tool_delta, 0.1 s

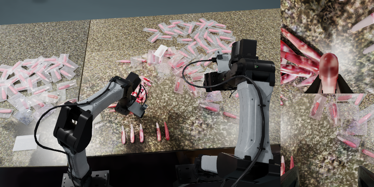R 275 557 389, -5 88 47, 100 1 8, 69. L -90 788 394, -2 100 7, -42 5 -90, 18. Camera 871, -2 85 53, 100 3 0

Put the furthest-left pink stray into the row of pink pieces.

R500500500500500500501 L579517485505498562486
